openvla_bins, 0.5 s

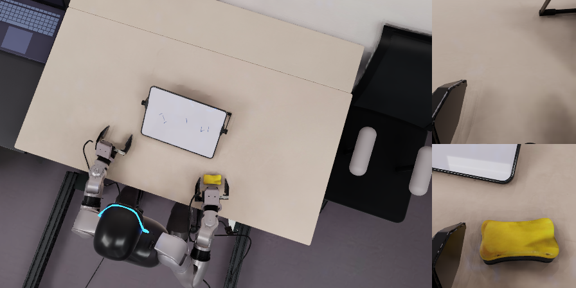R -13 133 1451, 4 -82 57, 100 4 0, 86. L -359 -42 1485, 37 -86 36, 92 39 -1, 86. Camera 1499, 0 -13 -99

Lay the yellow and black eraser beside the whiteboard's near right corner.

128 131 120 136 129 128 255 128 128 128 128 128 128 255
